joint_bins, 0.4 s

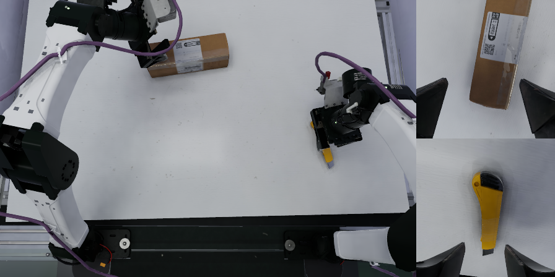R joints -3 100 67 -58 0 -15, 266 -323 41, 0 1 -100, 22 -98 -1, 49. L joints -12 129 119 -47 35 52, 520 125 132, 35 -66 -67, -93 -35 -14, 95. Camera 144 0 749, 19 0 -98, 0 -100 0

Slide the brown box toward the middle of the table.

128 128 128 128 128 128 128 128 148 155 108 133 144 254
